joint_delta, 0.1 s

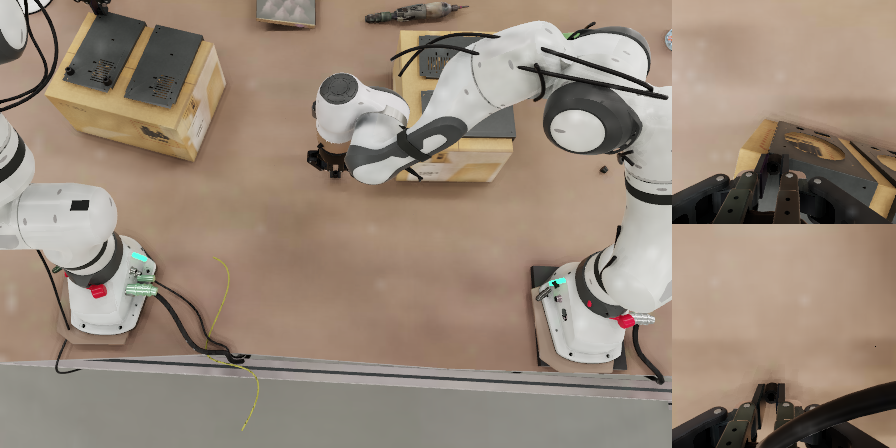R joints 42 38 23 -109 -22 143 79, 265 39 20, -1 0 -100, 2 -100 0, 15. L joints 4 13 3 -119 0 131 7, 574 606 188, 0 0 -100, 2 -100 0, 16. Camera -278 22 1205, 33 1 -94, 5 -100 1

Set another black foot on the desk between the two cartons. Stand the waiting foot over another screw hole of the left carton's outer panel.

R499498500498500499498485 L499498500497500500498484
